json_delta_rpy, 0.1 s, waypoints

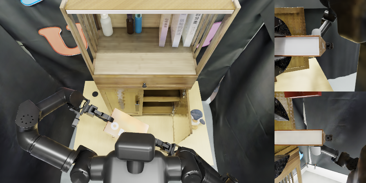R 178 -76 355, 36 87 34, -13 -31 94, 71. L 271 160 447, -35 -87 -34, 12 32 -94, 37. Camera -19 -11 1423, 45 1 -89, 1 -100 -1

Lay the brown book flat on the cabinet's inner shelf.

{"right": {"position": {"x": 9.0, "y": 36.1, "z": 12.4}, "rotation": {"roll": 0.4, "pitch": 0.2, "yaw": 0.2}, "grip": 0.57}, "left": {"position": {"x": 0.4, "y": -0.2, "z": -0.2}, "rotation": {"roll": -0.1, "pitch": 0.1, "yaw": 0.0}, "grip": 0.00}}
